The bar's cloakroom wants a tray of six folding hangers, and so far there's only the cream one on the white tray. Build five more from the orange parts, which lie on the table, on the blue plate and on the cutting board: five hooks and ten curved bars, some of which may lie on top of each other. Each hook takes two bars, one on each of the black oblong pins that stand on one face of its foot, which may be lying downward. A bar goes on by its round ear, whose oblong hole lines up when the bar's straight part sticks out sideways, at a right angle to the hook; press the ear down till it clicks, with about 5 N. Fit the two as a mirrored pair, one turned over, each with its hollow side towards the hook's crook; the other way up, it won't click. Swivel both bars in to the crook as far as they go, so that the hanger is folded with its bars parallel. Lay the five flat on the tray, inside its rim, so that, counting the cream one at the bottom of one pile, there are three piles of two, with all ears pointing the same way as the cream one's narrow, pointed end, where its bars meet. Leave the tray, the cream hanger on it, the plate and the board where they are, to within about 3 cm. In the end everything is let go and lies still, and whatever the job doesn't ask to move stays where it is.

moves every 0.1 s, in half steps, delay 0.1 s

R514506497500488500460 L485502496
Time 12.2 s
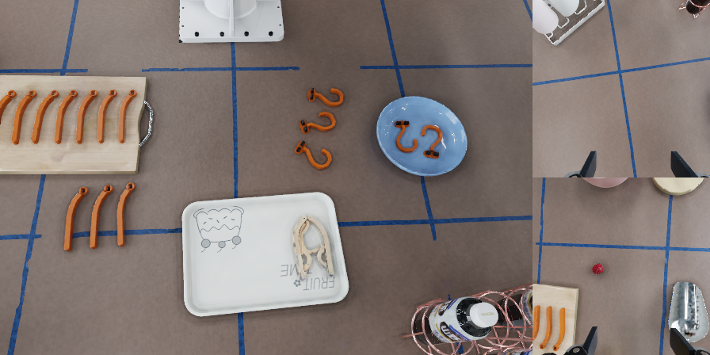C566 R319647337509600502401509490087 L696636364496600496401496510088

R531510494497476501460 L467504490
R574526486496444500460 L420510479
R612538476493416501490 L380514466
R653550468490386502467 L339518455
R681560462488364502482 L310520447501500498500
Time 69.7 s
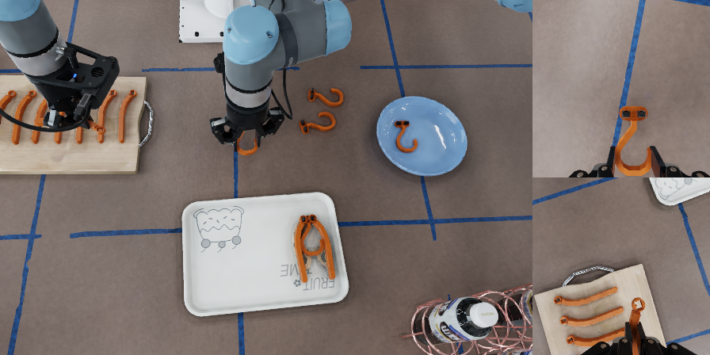C566 R425670355500600500473500404010 L497689356500600500598500520045

L458566502500522500490
L478556501500510500490
L489538500
L494522499
L496510500
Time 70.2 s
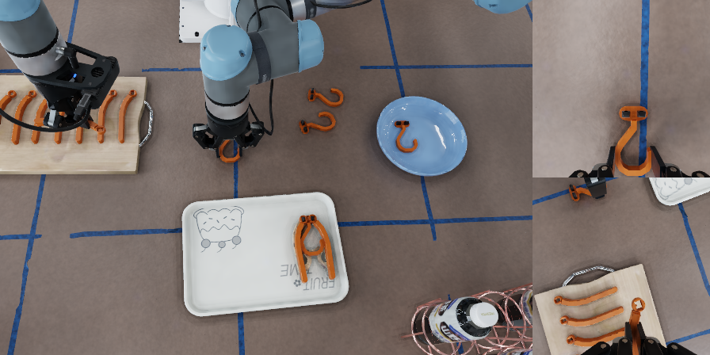C566 R425670355500600500473500404010 L491698356500600500600500507045

L496504500
hold
hold
hold
hold
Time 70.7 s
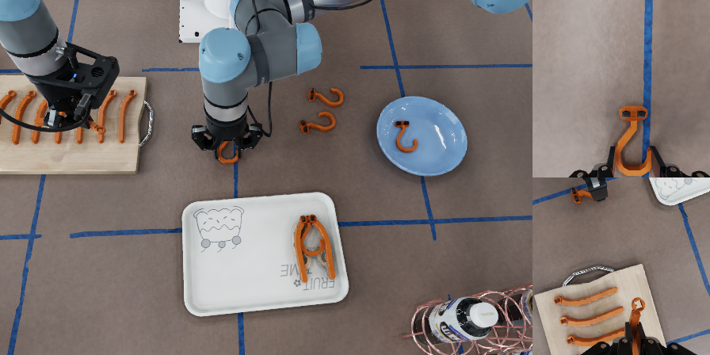C566 R425670355500600500473500404010 L490699356500600500600500507045

hold
L502498501500500500514
L502498501500500500511
L502498501500500500511
L502498501500500500511
L502480501500500500510
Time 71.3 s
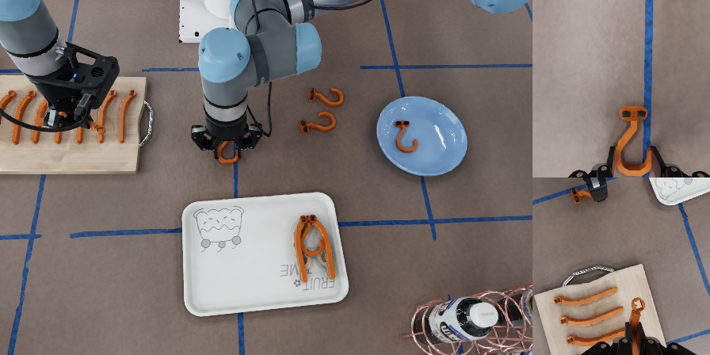C566 R425670355500600500473500404010 L490699356500600500600500506052

L502464501
L521422502
L539386501
R517506505 L592386504
R535510511 L639396510
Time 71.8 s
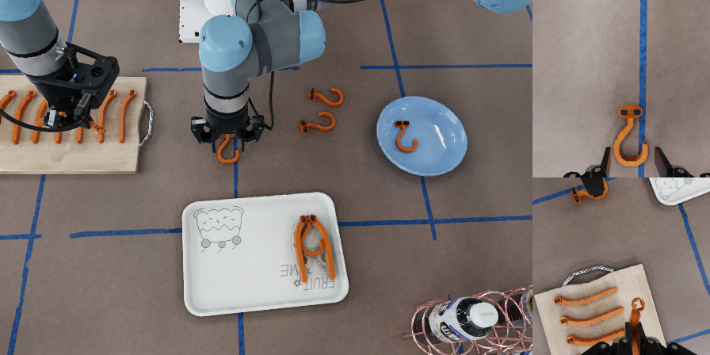C566 R425670355500600500473500404010 L491692357500600500600500506056

R582524527 L679418514
R623536538 L706434517
R664546553 L721444518
R691554562 L727450519
R710558568 L729452520
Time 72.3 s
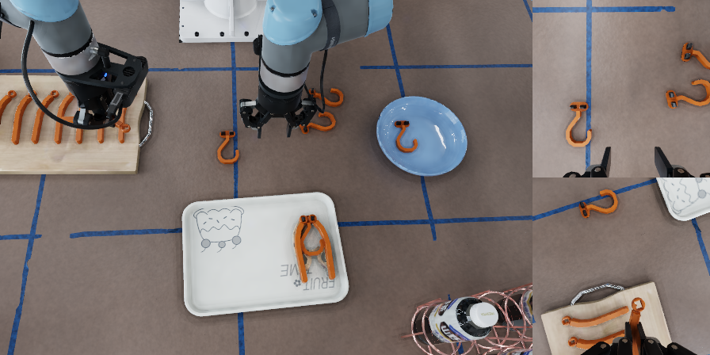C566 R438674359500600500473500404010 L517680359500600500600500506056

R719560572 L731454520
R712570569 L722454521
R700578566 L714456520
R650582551 L676462517
R604582536 L640470512
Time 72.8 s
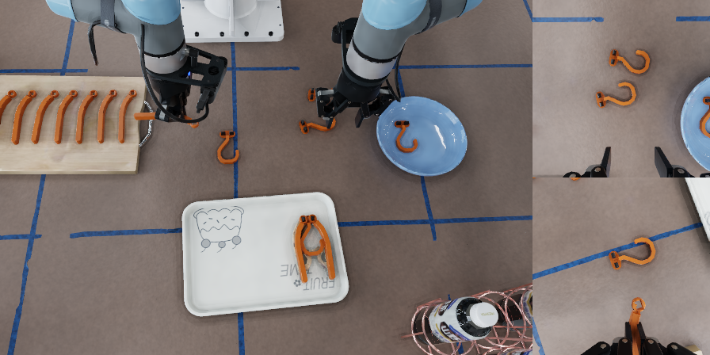C566 R469684369500600500473500404010 L550674362500600500600500506056

R562562522 L592478509
R534542512 L557486505
R517524507 L530490502
R509512504 L515494500
R506504502 L507494499
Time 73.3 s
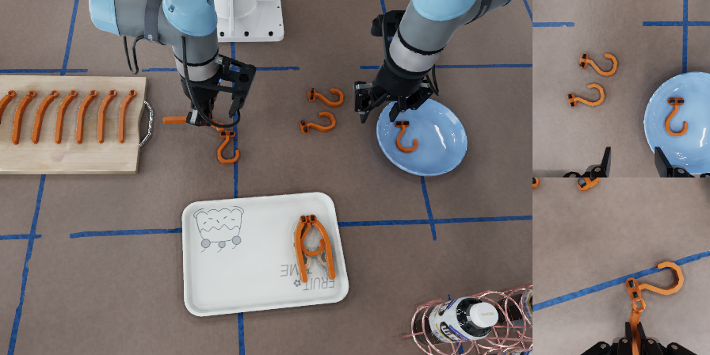C566 R479693372500600500473500404010 L564671364500600500600500506056

L505496498
L503496497
R498496499
R496496498
R496496498
